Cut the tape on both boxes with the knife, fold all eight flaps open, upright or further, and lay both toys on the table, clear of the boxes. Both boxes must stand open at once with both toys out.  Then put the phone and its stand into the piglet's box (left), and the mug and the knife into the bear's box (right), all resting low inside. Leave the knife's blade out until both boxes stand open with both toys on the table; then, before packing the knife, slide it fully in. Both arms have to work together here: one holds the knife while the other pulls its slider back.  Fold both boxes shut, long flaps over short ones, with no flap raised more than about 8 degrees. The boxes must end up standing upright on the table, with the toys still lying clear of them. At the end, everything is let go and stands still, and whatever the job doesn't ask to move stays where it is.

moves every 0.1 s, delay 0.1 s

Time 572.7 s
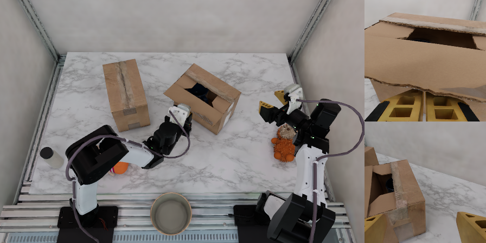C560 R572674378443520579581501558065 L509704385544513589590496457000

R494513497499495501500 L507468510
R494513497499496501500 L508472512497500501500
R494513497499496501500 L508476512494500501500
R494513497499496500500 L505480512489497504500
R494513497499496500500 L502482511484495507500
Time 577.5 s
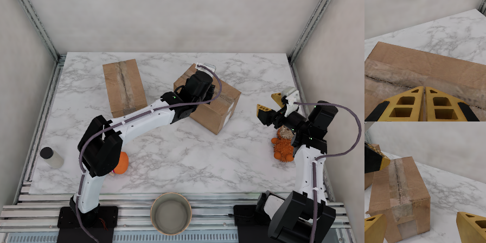C560 R571677377439520577579502562065 L524688404534547581592499461000

L497488500
L497490500
L497491501
L497492501
L497492501
L497491500
L497492500
L497492500
L497492501
L497492501
L497492501
L498492500
L498492500
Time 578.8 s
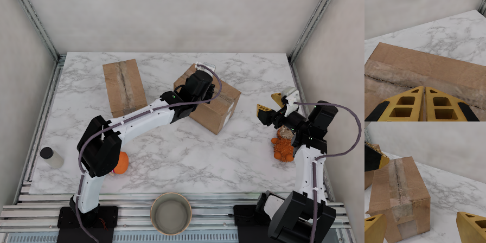C560 R571677377439520577579502562065 L524687404534547581592499462000

L498493500
L497493501
L497494501
L497494501
L484481488500498501540
L470469475500498503540
L459461465501498503540
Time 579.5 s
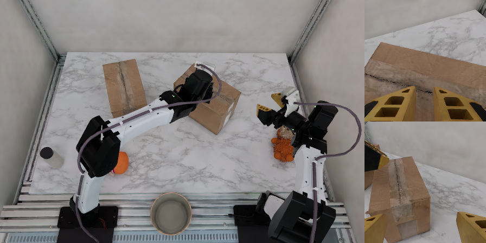C560 R571677377439520577579502562065 L522684402534547581592499462027

L455462459501499503521
L459478463499499505513
L464495468497499507500
L469509474496499509500
L480519482495499509500
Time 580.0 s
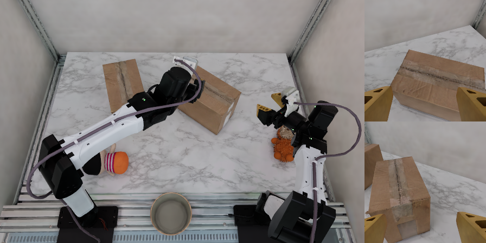C560 R571677377439520577579502562065 L507663388535541584593497463059

L482518484496500508500
L483515485496500507500
L482514484497500507500
L484510486498500506500
L486510489498500506500
